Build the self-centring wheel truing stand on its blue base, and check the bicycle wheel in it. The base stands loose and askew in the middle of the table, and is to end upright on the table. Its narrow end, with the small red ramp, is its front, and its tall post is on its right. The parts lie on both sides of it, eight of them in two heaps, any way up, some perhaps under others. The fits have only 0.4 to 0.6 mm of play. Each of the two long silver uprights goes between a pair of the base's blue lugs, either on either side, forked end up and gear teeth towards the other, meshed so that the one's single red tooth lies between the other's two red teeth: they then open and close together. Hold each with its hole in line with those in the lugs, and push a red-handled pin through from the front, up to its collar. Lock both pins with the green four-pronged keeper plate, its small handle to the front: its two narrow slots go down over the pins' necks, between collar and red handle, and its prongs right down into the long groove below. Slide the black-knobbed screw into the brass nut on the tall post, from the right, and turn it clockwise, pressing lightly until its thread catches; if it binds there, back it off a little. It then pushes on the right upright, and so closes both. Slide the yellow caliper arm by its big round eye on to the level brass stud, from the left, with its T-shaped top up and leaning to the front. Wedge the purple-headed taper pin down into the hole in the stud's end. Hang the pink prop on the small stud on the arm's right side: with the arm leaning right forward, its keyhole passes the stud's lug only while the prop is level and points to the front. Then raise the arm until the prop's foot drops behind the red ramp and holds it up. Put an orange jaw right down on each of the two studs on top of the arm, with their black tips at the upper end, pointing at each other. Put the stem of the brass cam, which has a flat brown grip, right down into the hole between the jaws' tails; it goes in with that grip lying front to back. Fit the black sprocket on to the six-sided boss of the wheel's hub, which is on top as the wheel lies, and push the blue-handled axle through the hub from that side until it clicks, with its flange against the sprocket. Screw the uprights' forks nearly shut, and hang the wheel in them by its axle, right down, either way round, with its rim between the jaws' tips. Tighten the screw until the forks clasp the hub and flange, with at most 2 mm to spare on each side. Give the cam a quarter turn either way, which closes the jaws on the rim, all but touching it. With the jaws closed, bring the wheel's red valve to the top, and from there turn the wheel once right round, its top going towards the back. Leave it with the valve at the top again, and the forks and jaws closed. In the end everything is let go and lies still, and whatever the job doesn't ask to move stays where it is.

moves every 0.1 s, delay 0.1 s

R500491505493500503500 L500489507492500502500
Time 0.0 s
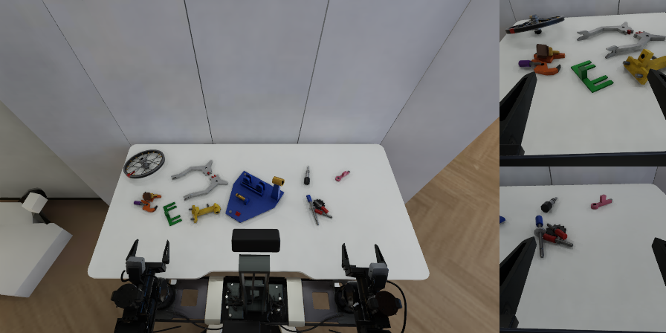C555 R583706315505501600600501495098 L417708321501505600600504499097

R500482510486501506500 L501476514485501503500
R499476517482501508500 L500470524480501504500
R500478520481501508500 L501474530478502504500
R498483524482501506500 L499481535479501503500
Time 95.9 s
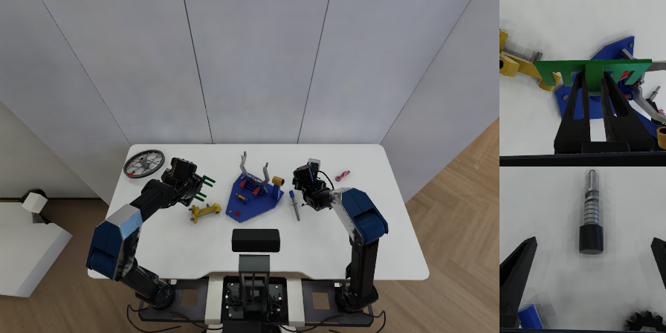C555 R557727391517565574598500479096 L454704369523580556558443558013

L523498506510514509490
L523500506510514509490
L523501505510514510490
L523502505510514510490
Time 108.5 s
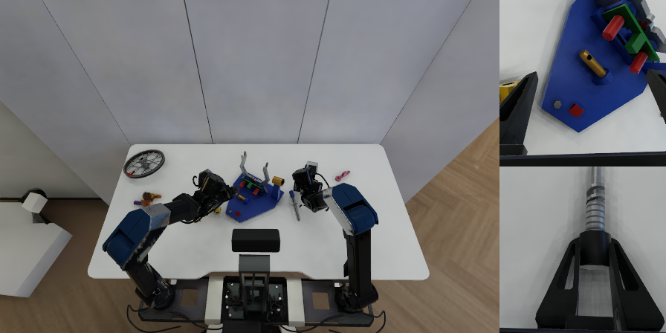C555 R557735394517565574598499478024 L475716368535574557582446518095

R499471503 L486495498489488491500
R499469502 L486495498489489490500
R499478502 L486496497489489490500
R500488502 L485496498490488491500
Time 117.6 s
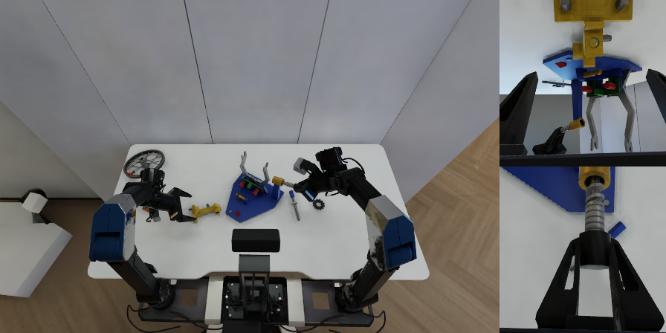C555 R537698364448578534554500584024 L444720356562576519472499596095

R500500500
R500499499
R498500500
R497501501
R497501502
R497501502
R495501503
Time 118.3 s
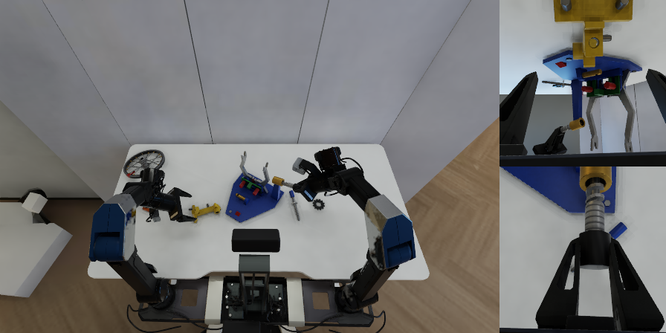C555 R537699364448579533554500584024 L444720356562576519472499596095

R493501504
R494501504
R495502504
R494502504
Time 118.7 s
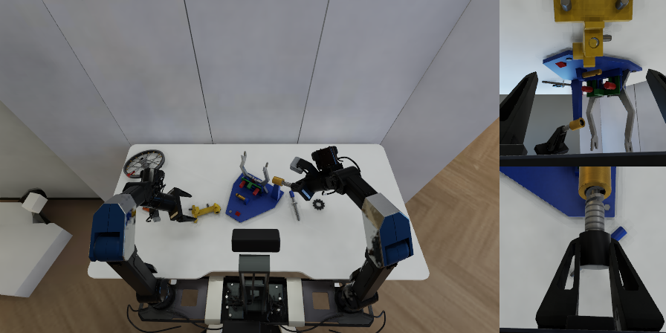C555 R535699365448579534555500584024 L444720356562576519472499596095

R494502503
R494502503
R494502503
R495502503
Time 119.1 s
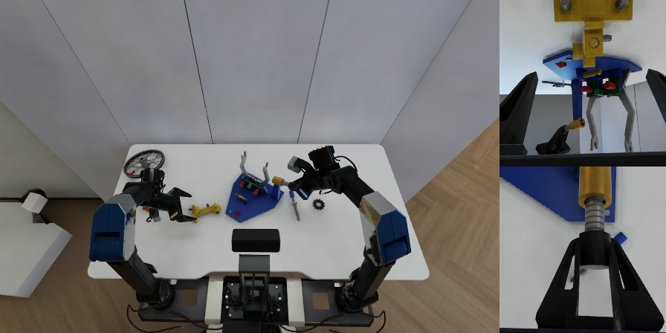C555 R533700366448579534555500584024 L444720356562576519472499596095

R495502503
R494503504
R494502503
R497501502
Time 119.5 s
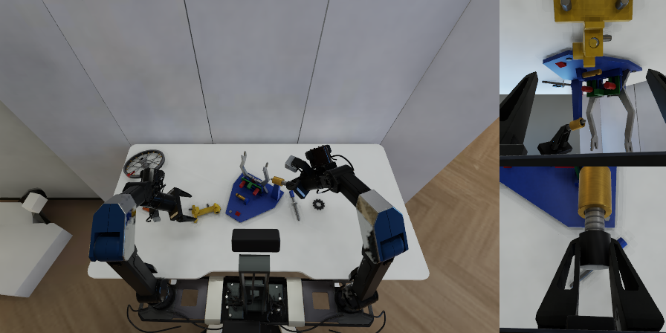C555 R531701367448579534555500584024 L444720356562576519472499596095

hold
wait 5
R500500500
R500500500500500500519
R500500500500501500519
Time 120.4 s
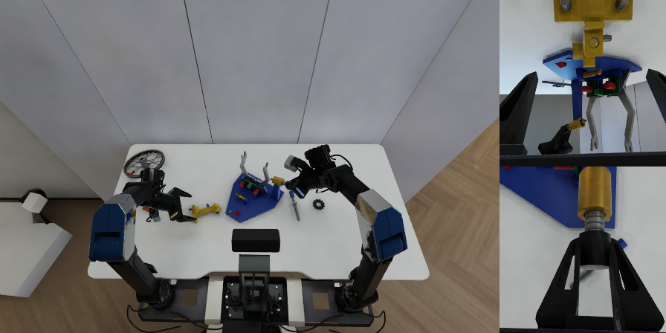C555 R531701368448579534555500584025 L444720356562576519472499596095

R500500500500500500516
R501500498
R502500498
R502499499
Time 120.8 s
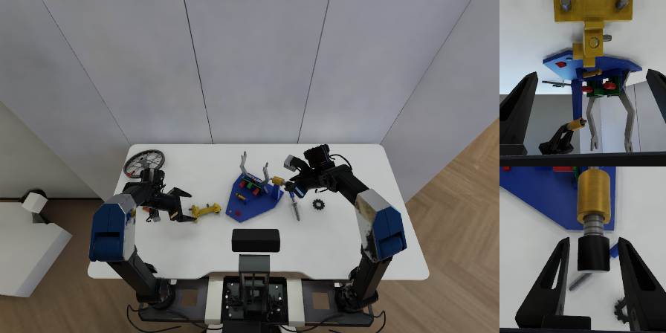C555 R530701368448579534555500584041 L444720356562576519472499596095

hold
R501499499504500506500
R501498500508501512500
R503499498509501514500
R503500498509501514500
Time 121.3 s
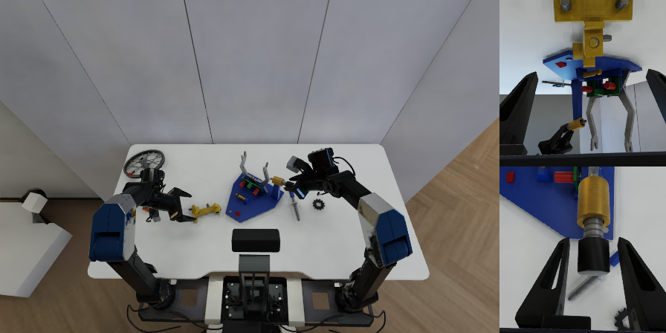C555 R530700368439568540554499584041 L444720356562576519472499596095

R502502499509501515500
R503502499509501515500
R503502498509501514500
R503502498509501514500
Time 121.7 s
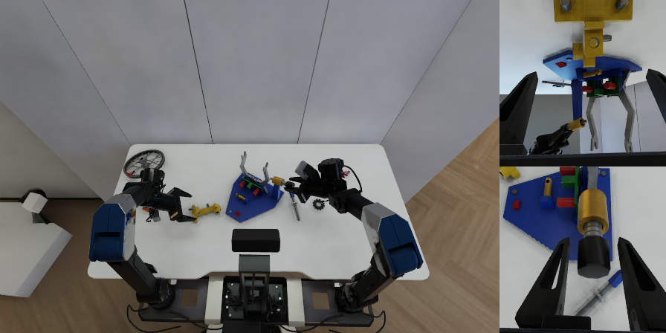C555 R530700369427548549555499583041 L444720356562576519472499596095

R502502498509500514500
R503504499508500514500
R502505499522493496500
R502507499536487479500
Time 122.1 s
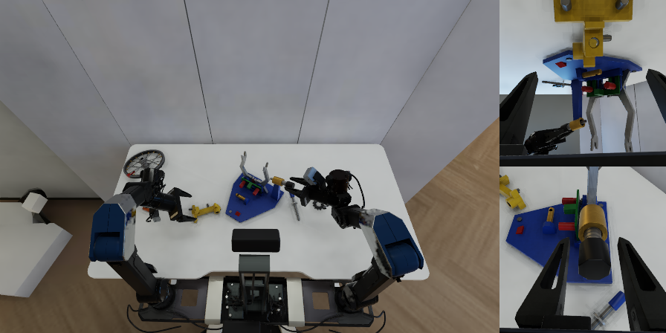C555 R530700368420529553551486585041 L444720356562576519472499596095

R501502499541485473500
R501500500542485473500
R500500500542485473500
R500500500542484473500
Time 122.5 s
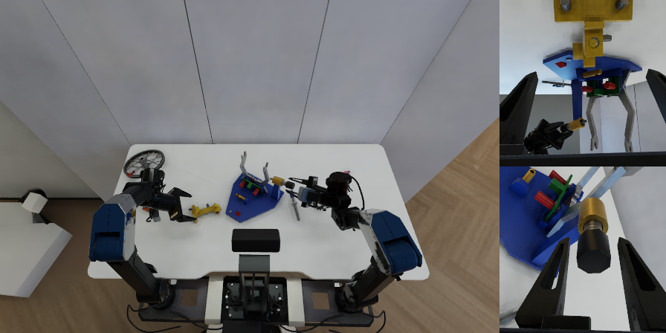C555 R531700368420529553514424563041 L444720356562576519472499596095

R500500500542485474500
R500500500542485474500
R500501500542485473500
R501501500542485473500
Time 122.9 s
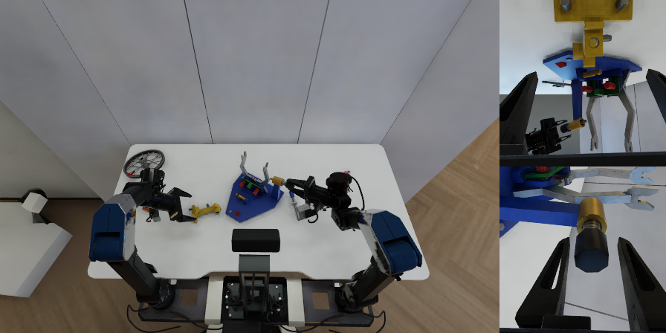C555 R531700368420529553469405504041 L444720356562576519472499596095

R501501500542485473500
R500501500542485473500
R500501500523491485500
R500501500505498496500
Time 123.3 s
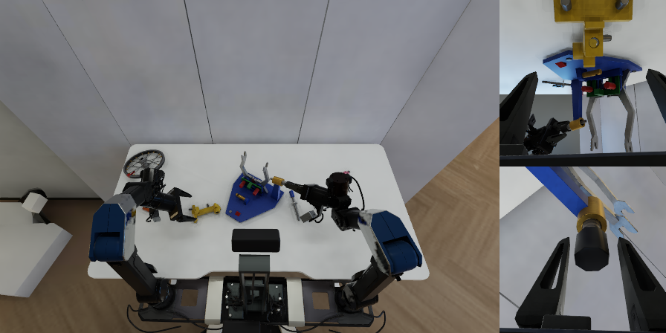C555 R530700368420528553445431454041 L444720356562576519472499596095

hold
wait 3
R500501501
R500501502
R500501502500500500460
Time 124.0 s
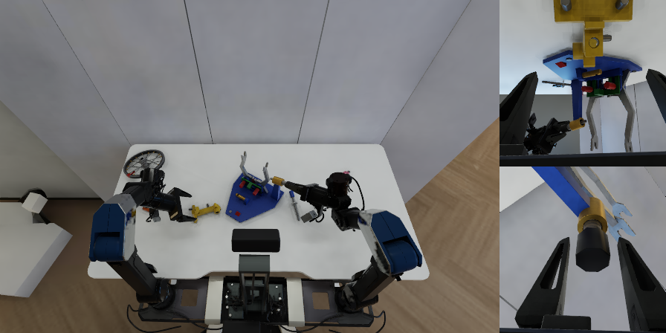C555 R531700368420529553444433452041 L444720356562576519472499596095

R499500501501500500460
R500500501501500500472
R500500501500500500477
R500500501500500500477
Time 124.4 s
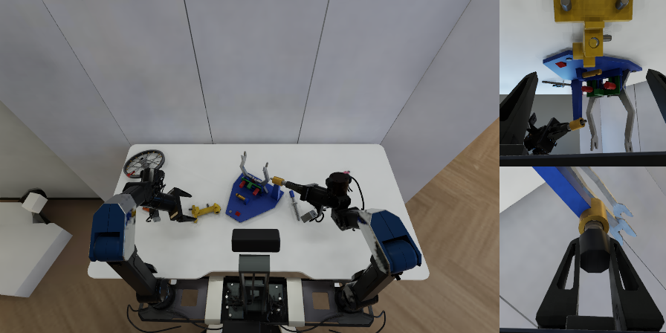C555 R530700368420529553444433452024 L444720356562576519472499596095

R500501500500500500477
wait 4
R500500500482506511490
R500500500465513522490
R501500500459515526490
R501500501459516526490
R502500500458516526490
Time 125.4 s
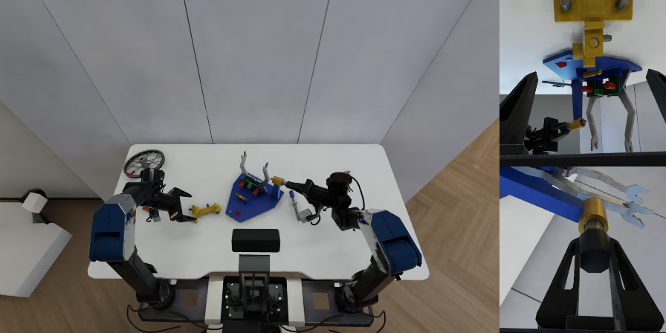C555 R531700368420529553471405508024 L444720356562576519472499596095

R502500500458515526490
R500500500459515526490
R499500501459515526490
R497501502459515526490
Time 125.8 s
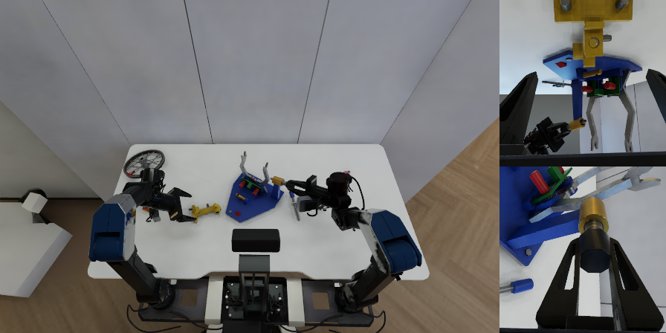C555 R530700368420529553515425564024 L444720356562576519472499596095

R497502502458515526490
R498502502458515526490
R499502501458515526490
R500502501458515525490
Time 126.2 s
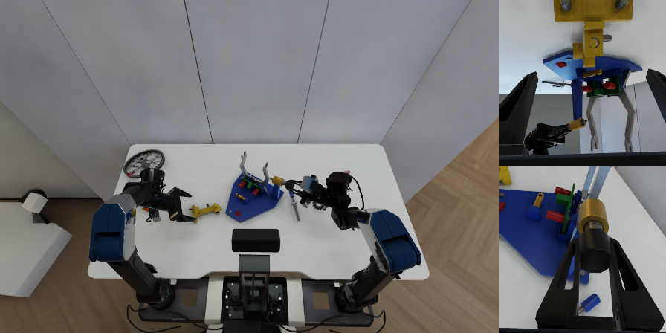C555 R530700368420529553551487585024 L444720356562576519472499596095

R500501500459515525490
R501500500459515526490
R500501501458516526490
R498501501458515526490
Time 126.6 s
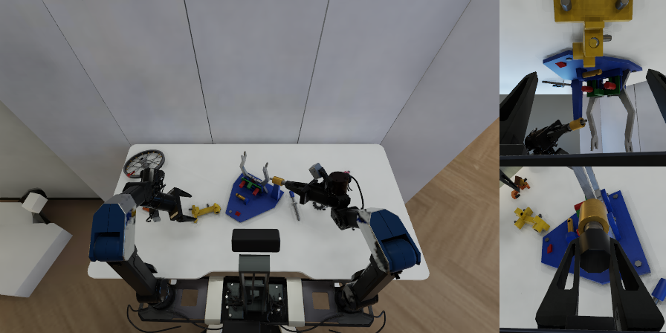C555 R530700368420529552559548564024 L444720356562576519472499596095

R498501501459515526490
R499501501459515526490
R500501500459515526490
R500501500459515526490
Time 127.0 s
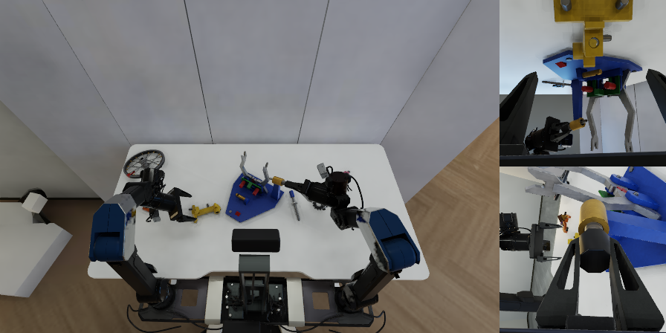C555 R530700369420529552538592508024 L444720356562576519472499596095

R501500500459515526490
R501500500459515526490
R500500500458515526490
R499500500458515526490
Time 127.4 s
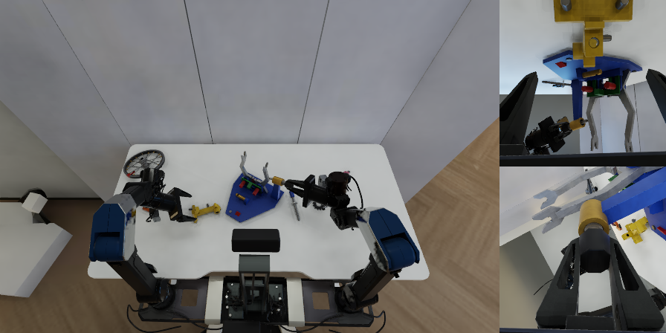C555 R530701369420528552490580441024 L444720356562576519472499596095

R499500500459515526490
R499500500459515526490
R500500500459515526490
R500500500476509514490
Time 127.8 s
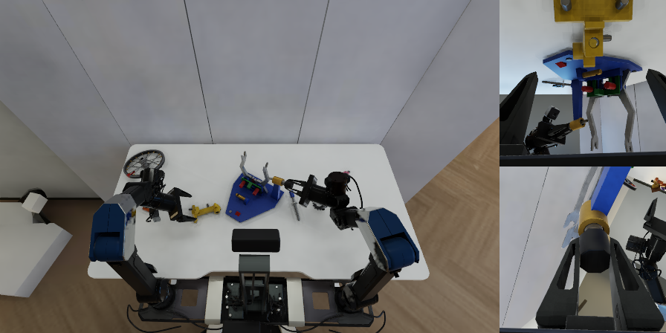C555 R529701369420528552452521415024 L444720356562576519472499596095

R499500501494503503490
hold
R500500500
R500500500
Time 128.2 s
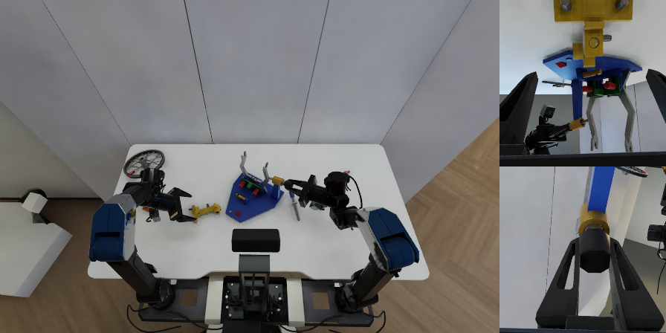C555 R529701369420529553450515415024 L444720356562576519472499596095

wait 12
R500500500500500500517
R500500500500500500517
R500500500500500500515
hold
hold
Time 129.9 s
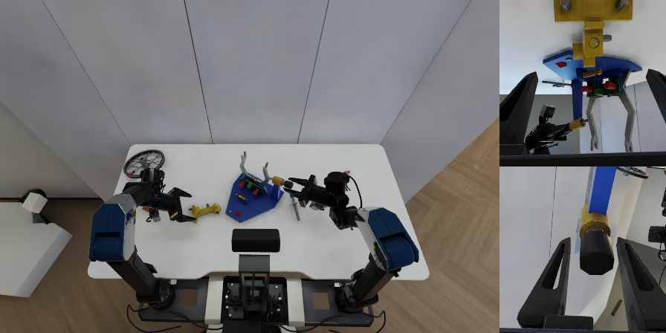C555 R530701369420529553449515415040 L444720356562576519472499596095

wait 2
R500499499518493489500
R500500500536487477500
R500500500542485473500
R500499500543485473500
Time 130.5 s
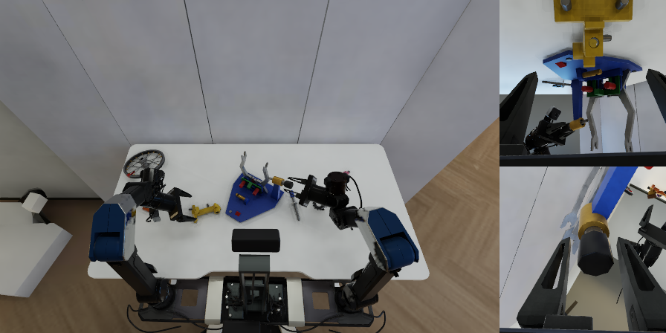C555 R530701369420529553472560425040 L444720356562576519472499596095

R500499500543484473500
R500499500542484474500
R500499500542485474500
R500499500543485474500
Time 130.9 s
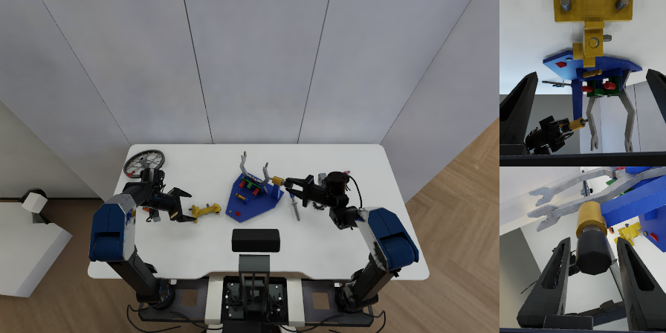C555 R529701369420529552519595475040 L444720356562576519472499596095

R500499500543485473500
R501500500542485473500
R500500500542485473500
R500500500542485474500
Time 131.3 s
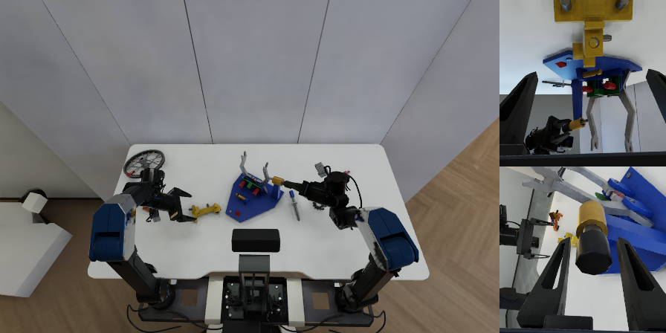C555 R529701369420529553554574540040 L444720356562576519472499596095

R500499500542484473500
R500500500542485473500
R500499500542485474500
R500499499542484473500
